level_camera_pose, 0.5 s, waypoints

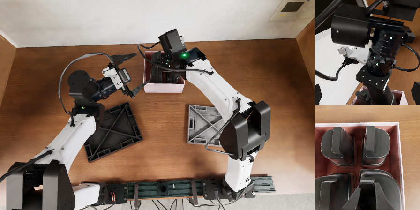R 59 610 439, -2 82 58, 100 2 0, 12. L -61 481 321, 86 -4 51, 48 41 -78, 94. Camera 794, -1 93 37, 100 1 0
R515652360498582558600502500012 L485620330586496551548541422094

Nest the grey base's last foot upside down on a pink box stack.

R515661360501584554600499499000 L485620330586496551547542422095
